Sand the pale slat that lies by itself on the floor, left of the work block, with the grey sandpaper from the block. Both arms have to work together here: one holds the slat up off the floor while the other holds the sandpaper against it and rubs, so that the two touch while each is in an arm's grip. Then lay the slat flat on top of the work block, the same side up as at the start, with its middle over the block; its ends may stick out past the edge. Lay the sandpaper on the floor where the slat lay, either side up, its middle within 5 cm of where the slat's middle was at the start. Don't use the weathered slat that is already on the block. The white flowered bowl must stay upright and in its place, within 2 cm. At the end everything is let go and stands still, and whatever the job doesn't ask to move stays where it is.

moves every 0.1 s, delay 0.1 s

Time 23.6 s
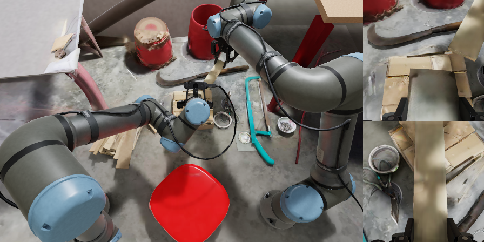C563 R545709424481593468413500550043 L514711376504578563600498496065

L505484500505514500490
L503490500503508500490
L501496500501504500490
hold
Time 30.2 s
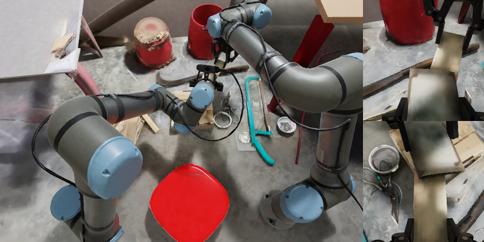C563 R545709424481593468413500550043 L529710402517567572598496480065

L492502486501501500490
L492502485
L492502486502500499490
L493502486
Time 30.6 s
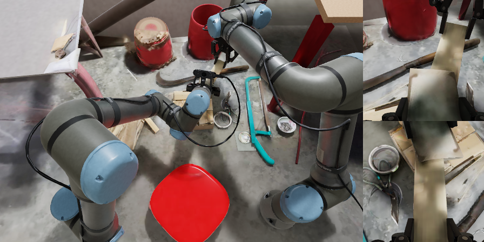C563 R545709424481593468413500550043 L526712397518567573598496479065

L493502487
L495502490
L495499492
L495496493
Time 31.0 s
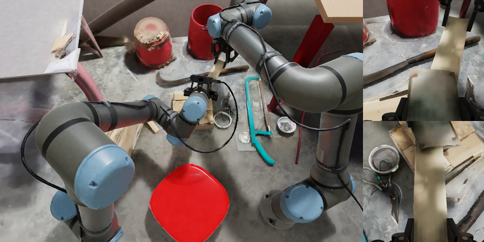C563 R545709424481593468413500550043 L524712392518566573598496480065

L493494493
L493495494
L494496495
L495496495
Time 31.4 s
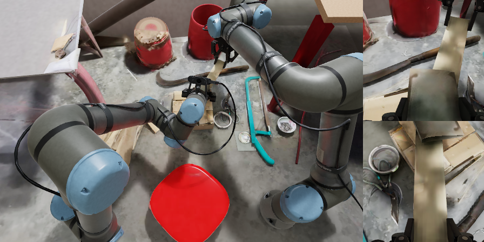C563 R545709424481593468413500550043 L522711390518566573598496480065

L495496495
L495497496
L497498498
L497494498
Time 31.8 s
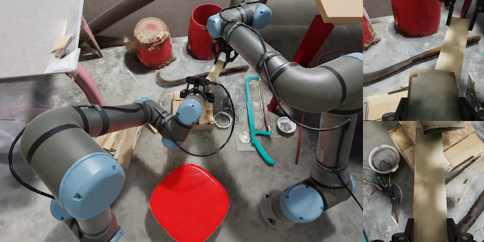C563 R545709424481593468413500550043 L520709388518566573598496480065

L496488497
L495484496
L497489497
L499495498
